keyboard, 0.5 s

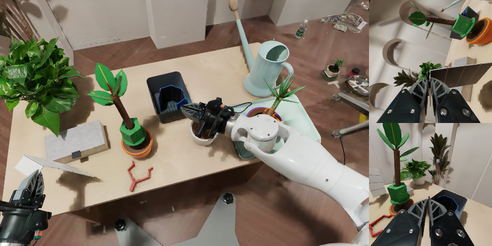R 3 616 399, -84 23 49, 50 0 87, 0. L -391 587 174, 1 6 100, 34 94 -6, 3. Camera 817, 0 87 49, 100 0 0

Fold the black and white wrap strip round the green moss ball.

L> a6 w41 k6 q2 l15 x3
